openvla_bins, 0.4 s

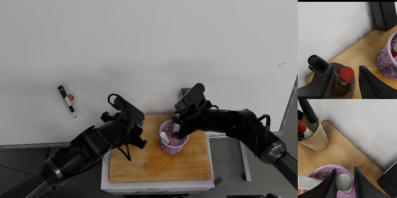R 85 54 706, -53 0 85, 67 -60 42, 17. L -44 69 711, 34 -22 91, 81 57 -16, 30. Camera 813, -2 -43 -90

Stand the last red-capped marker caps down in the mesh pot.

128 132 135 128 128 128 3 128 127 126 128 128 128 22
